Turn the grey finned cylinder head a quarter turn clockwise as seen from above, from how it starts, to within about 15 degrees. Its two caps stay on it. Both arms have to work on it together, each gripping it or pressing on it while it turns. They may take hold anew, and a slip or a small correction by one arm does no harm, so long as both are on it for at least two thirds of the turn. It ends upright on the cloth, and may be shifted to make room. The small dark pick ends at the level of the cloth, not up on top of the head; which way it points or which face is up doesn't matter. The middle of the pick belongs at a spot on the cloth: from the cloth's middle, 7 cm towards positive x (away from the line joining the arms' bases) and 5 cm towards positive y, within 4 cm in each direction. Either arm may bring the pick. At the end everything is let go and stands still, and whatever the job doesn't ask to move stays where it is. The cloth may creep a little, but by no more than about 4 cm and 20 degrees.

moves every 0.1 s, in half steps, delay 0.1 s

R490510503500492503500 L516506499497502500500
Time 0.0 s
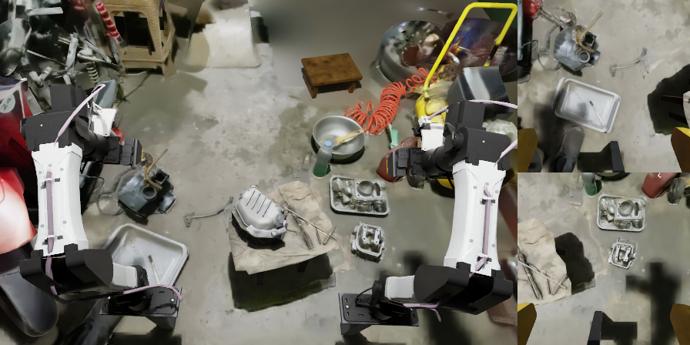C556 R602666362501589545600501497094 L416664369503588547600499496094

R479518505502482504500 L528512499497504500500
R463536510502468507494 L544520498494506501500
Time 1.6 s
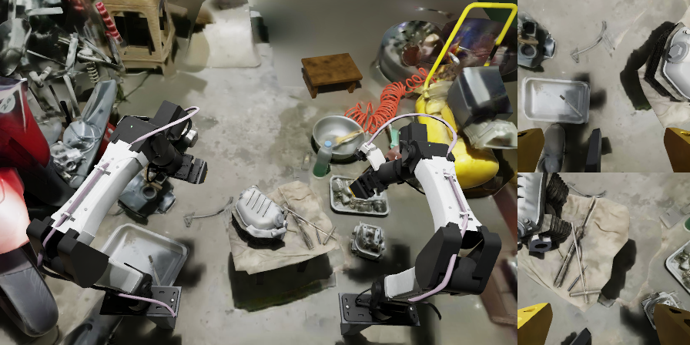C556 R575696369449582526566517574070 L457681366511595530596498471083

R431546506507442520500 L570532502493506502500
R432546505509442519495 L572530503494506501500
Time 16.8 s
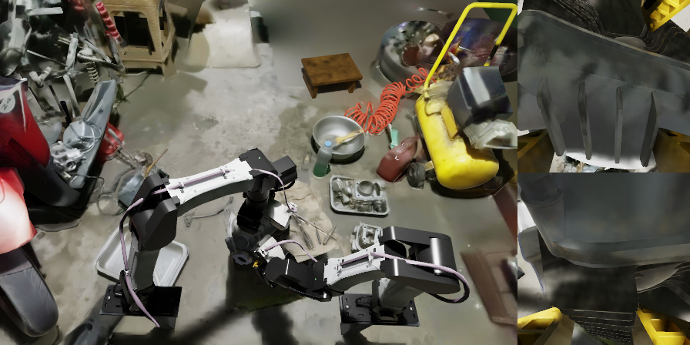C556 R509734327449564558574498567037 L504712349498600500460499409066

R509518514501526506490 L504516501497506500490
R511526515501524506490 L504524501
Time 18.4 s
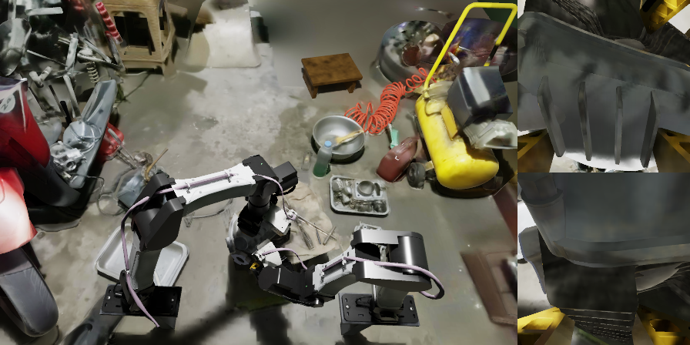C556 R508740328453562563579499561036 L505718349498600501451500413065

R521508505497510500520 L494556495489490512514
R519502504497510500520 L492548497490488510514
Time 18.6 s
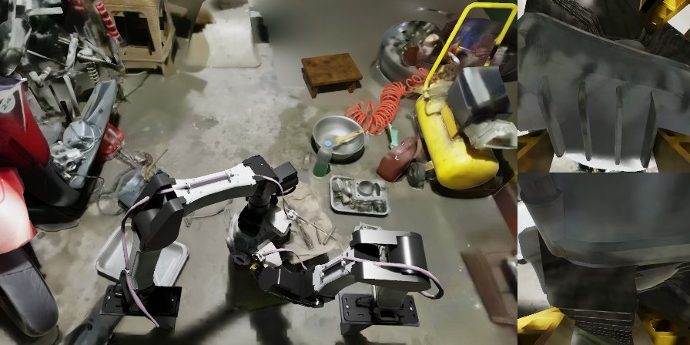C556 R508741327453562563580499560038 L506718348499600501451500413066

R527482487498508499517 L492530497492490507512
R521454471 L476548489489492514500
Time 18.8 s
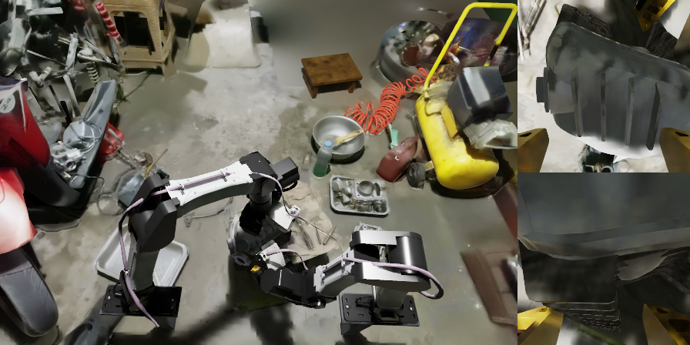C556 R513743327458565563584500555055 L510707350511599507454511412078

R538440486496502499500 L465574484485494524500
R550442507487506501500 L465582484484496525500
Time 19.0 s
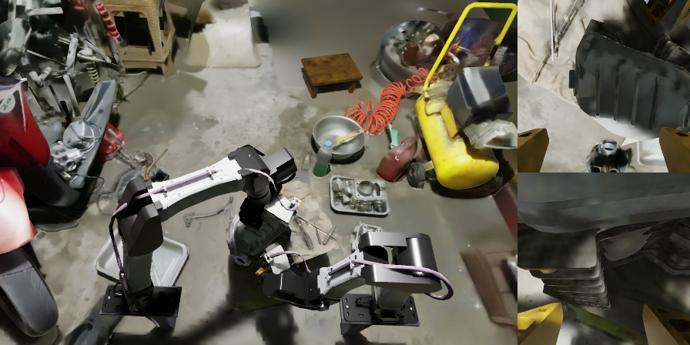C556 R516741325460567563584499554055 L510702350515598509455515412078

R531458513489504502500 L465598487481496529500
R529476521483502500500 L450594490481496529500
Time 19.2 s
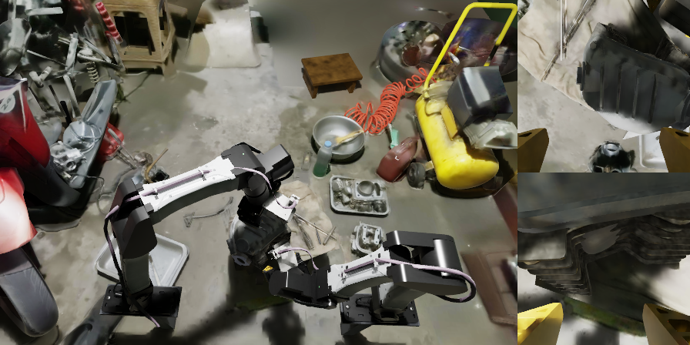C556 R521737326464569563587501549055 L510698350519597512456520413078

R539490531475502494500 L436594493480498530500
R535488530476500495500 L432600495481498533500
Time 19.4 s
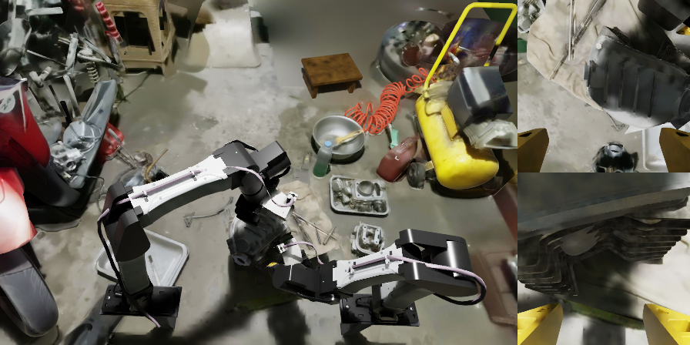C556 R527737329470574560591503542055 L507692350524596515458524413078

R530486527475496497500 L418610500477498538500
R512488511482488497500 L434636496472500544500
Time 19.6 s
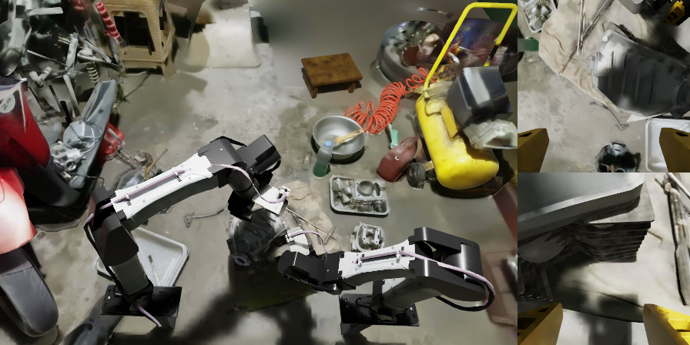C556 R531737332473577558593504537055 L505688350528595517459528413078

R492484504491482498500 L448650494468500546500
R476482495499478502500 L466656490468502546500
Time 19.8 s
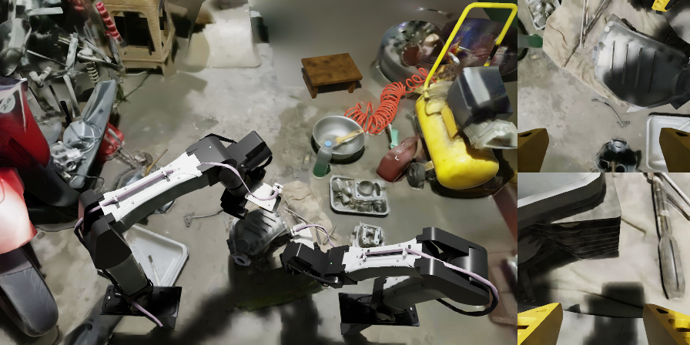C556 R534738333475581554594506534055 L501686351528594519460529413078

R480480497503480500500 L468656489468500546500
R480480500503480500500 L468654489468500546500
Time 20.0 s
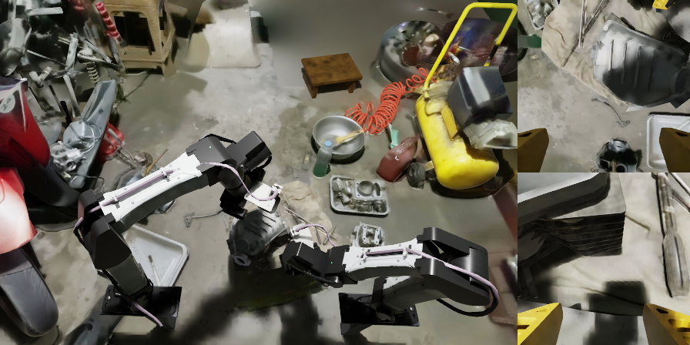C556 R533738332475581552593507535055 L501687351528594518459529413078

R480478500503480500500 L468652489468500546500
R482482501504482498500 L474642491471500543500
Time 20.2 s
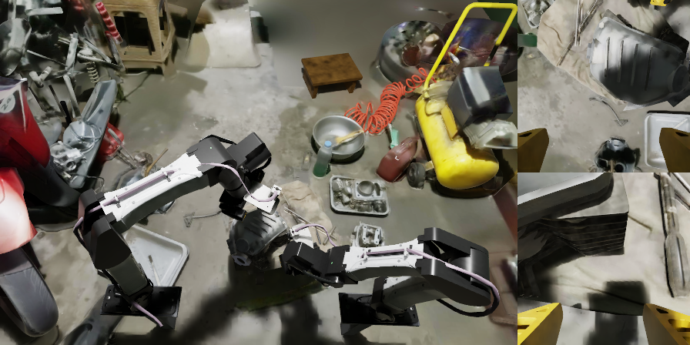C556 R533738332473581552593507536055 L500689350525595517458526413078

R506484519495492496500 L454616498476500537500
R525488531488500493500 L440586503479500529500
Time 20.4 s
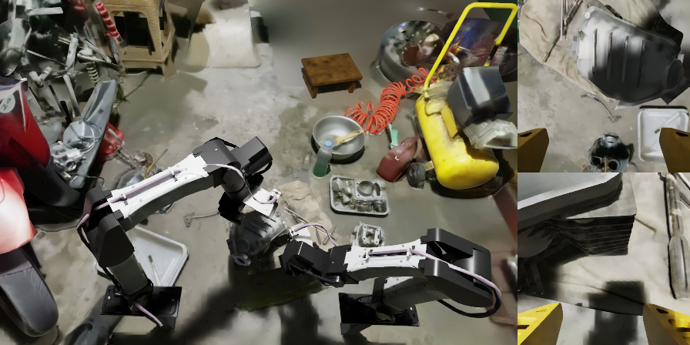C556 R533737332473582551592507539055 L498695350519597513457520412078

R545492540478506493500 L430548508486500519500
R549496541472508494500 L430524508491502513500
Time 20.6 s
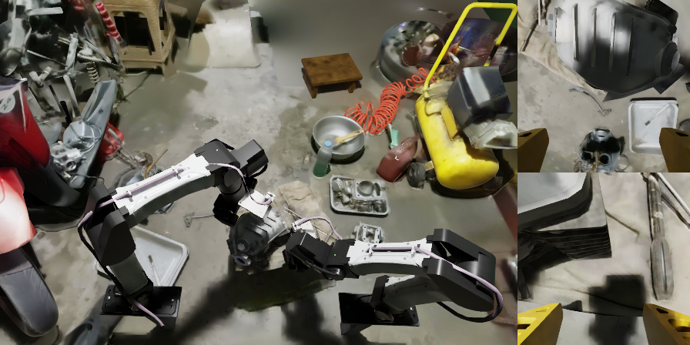C556 R537736336477585548594506534055 L492699351513599509457514411078

R536496532475504497500 L443516503493504510500
R530494530476502499472 L468526499490504510500
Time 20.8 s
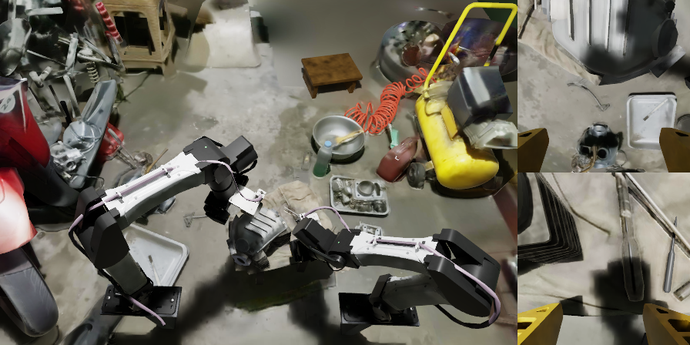C556 R543736339482589542596506528055 L486697352513599510458515410078

R530498530477502498472 L488540496488506513500
R533502529478502496487 L496548495486504512500
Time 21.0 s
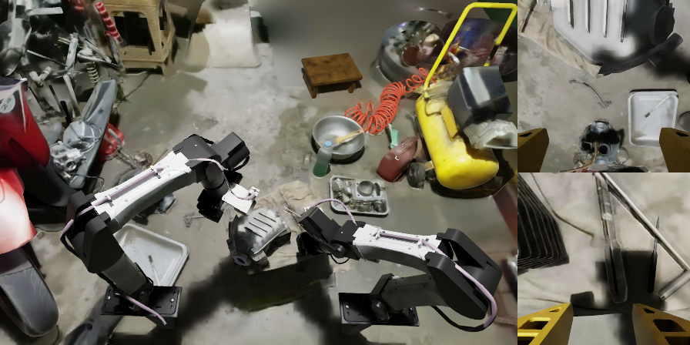C556 R547736342484592537597507524034 L484695352514598511457516411078

R523506519481498496500 L498548496486502512500
R517506515482496497500 L498546496486500512500
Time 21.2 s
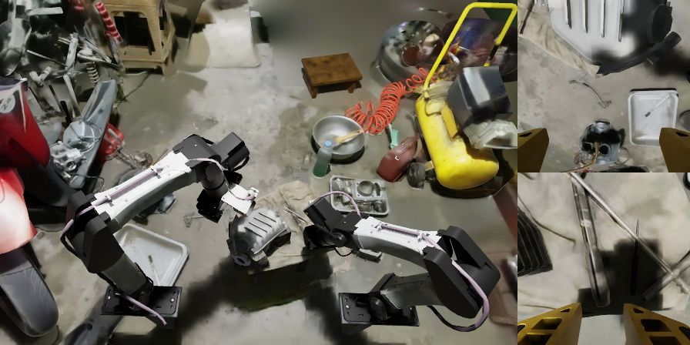C556 R550736345486594532598507520028 L484695352514598511456516411078

R514504515486496499500 L500544497488500513500
R512504514488496499500 L501542498489500512500
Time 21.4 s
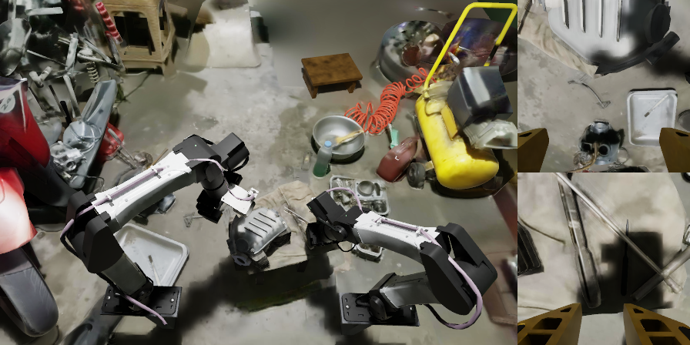C556 R552736346488595528598508518028 L484696352513599510456515411078

R509504512490496497500 L498534499490500510500
R508504509490496497500 L498520499494500505500
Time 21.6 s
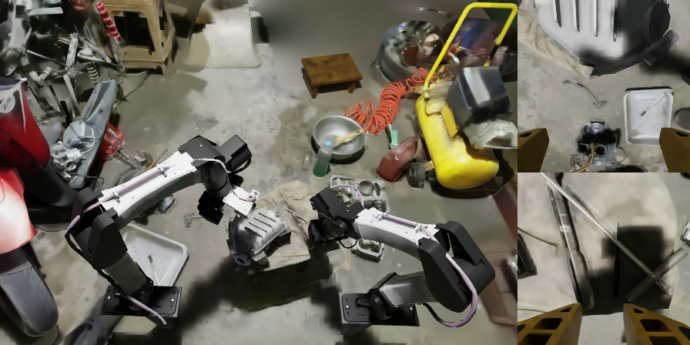C556 R554736347488596526598507517028 L484699352510599507456511411078

R507504510490498497500 L502506501
R509504512491498498500
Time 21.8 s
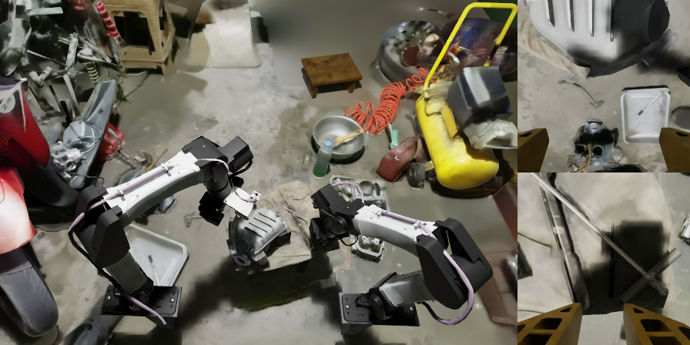C556 R555736348490597523599507515028 L484701352509599505455509411078

R509506512491498498500
R505506506494496498500
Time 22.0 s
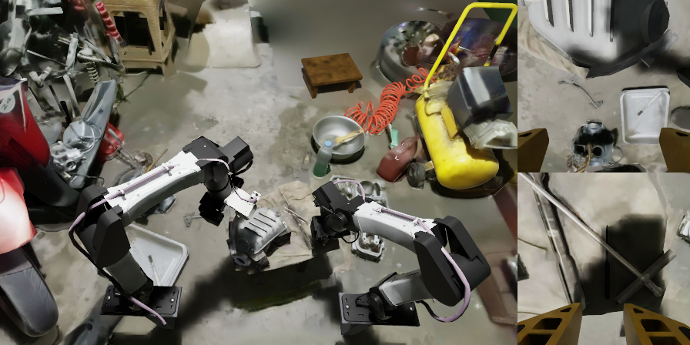C556 R556736349490597522599507514028 L484701352509599505455508411078

R500506503496494499500
R497504500496494499500
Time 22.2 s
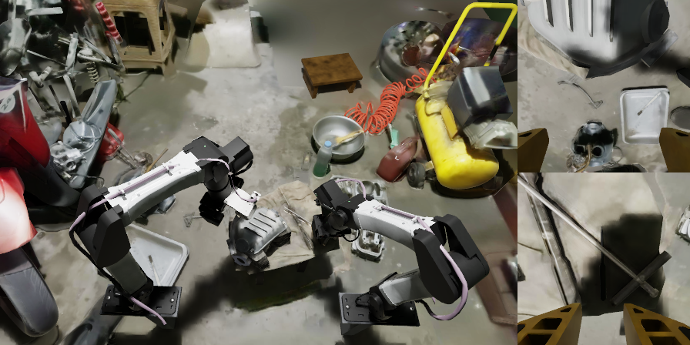C556 R557736349490597521599507514028 L484701352509599505455508411078

R497504500
R497504500
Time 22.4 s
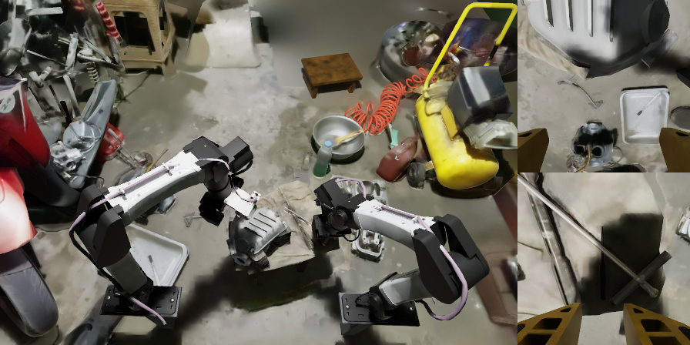C556 R557736349490597521599507514028 L484701352509600505455508411078

R497506500
R500504500
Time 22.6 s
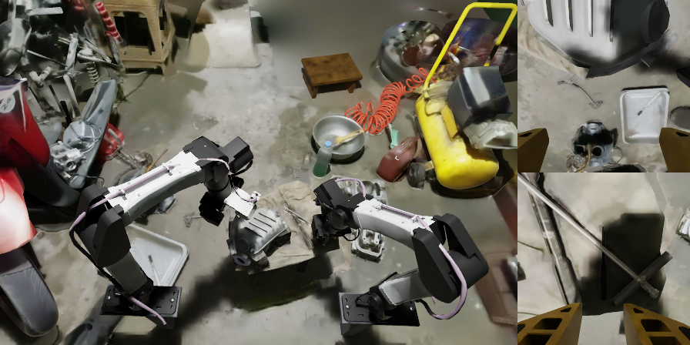C556 R557736349490597520599507515028 L484701352509600505455508411078

hold
hold
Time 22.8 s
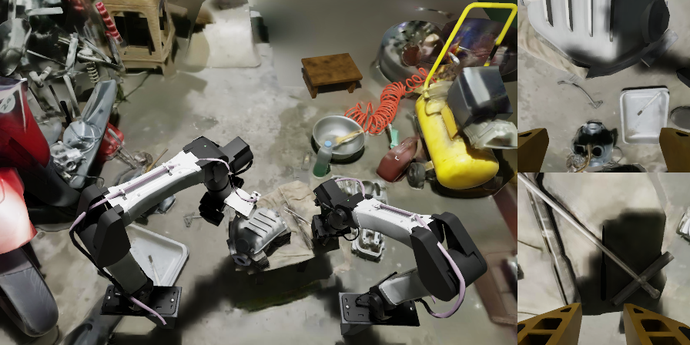C556 R557736349490598519598507516028 L484701352509600505455508411078

hold
hold
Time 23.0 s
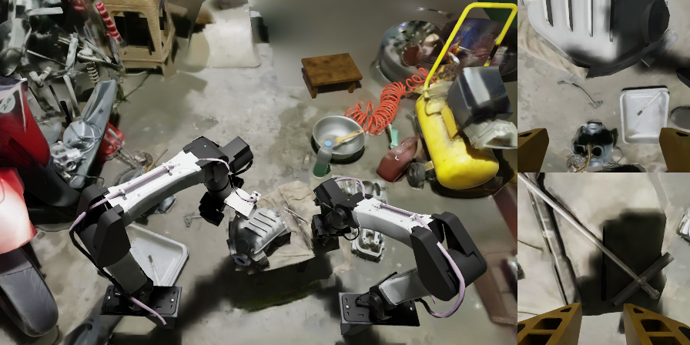C556 R557736350490598519598507516028 L484701352509600505455508411078

hold
R499504502494502495495
R496508502486502492495
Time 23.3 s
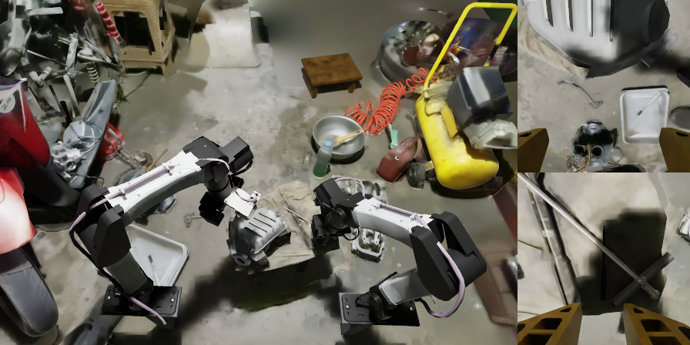C556 R557736349491598518598506516025 L484701352509600505455508411078

R494516505478502486488
R491520506470504483490
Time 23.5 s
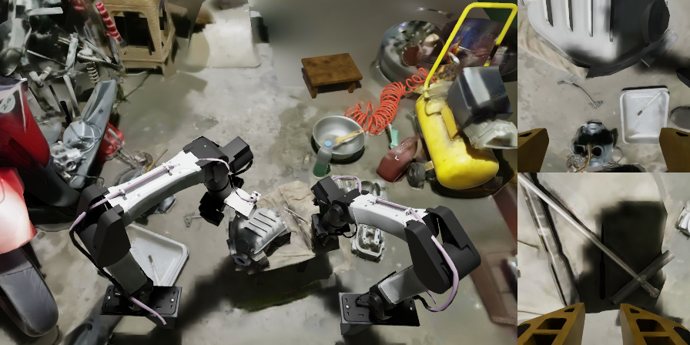C556 R557737350495599511599503516018 L484701352509600505455508411078

R491522506470504483494
R491522506473504485500
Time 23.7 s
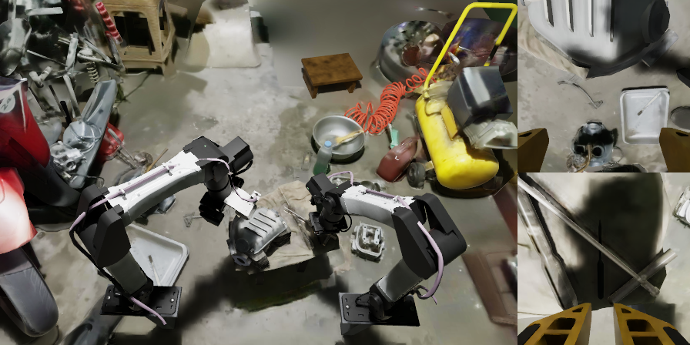C556 R556739350499600503599500516013 L484701352509599505455508411078

R493522502483504490500
R494522501489504495500
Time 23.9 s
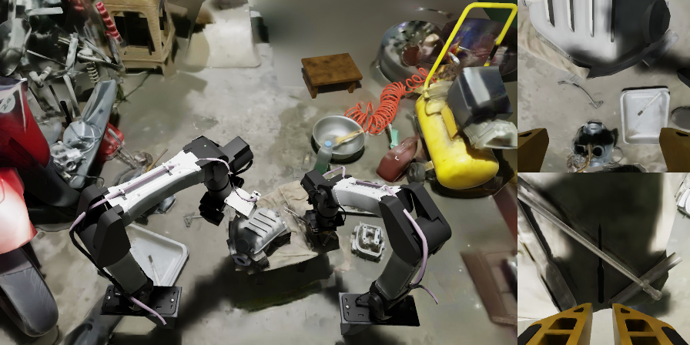C556 R556741351504600494599497516012 L484701352509599505455508411078

R498520496492504494500
R498518496494502495500
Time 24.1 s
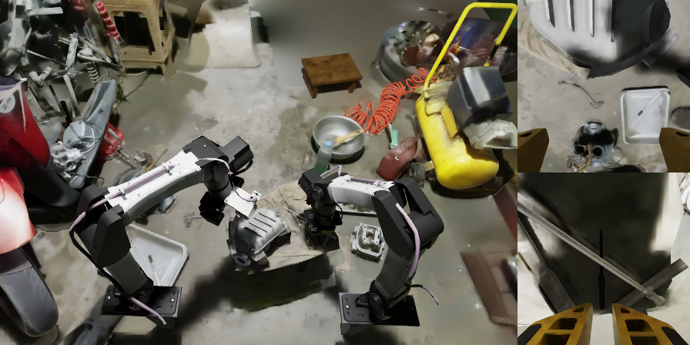C556 R556743351505600493599496515012 L484701352509599505455509411078

R498518496494502495500
R499520494494502495500
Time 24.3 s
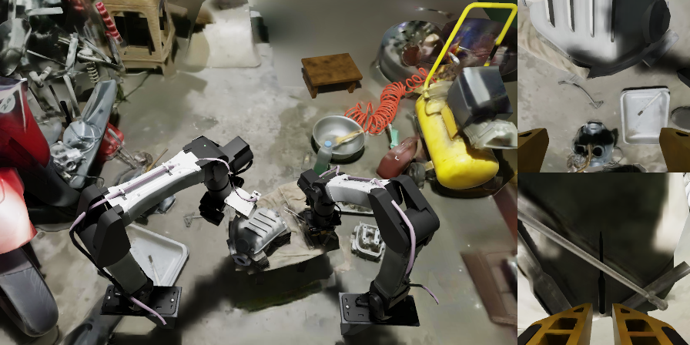C556 R556744351506599491599495515012 L484701352509599505455509411078

R499518494494502495500
R499512494
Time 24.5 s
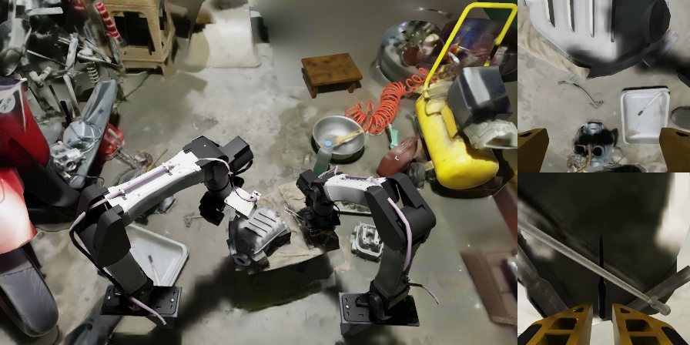C556 R556745351507599489599495515012 L484701352509599505455509411078

R498506496
R498502496
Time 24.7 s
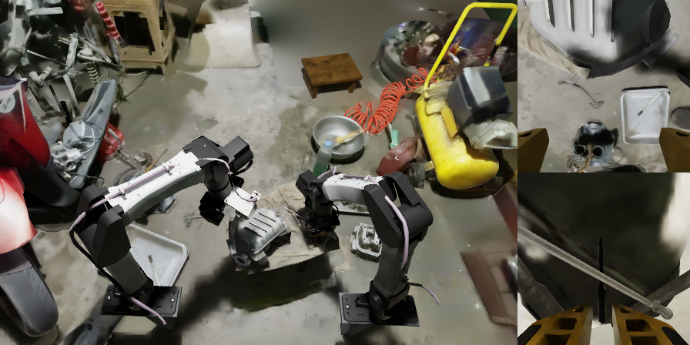C556 R556746351508599488599494515012 L484701352509599505455509411078

R499502494
R499504494
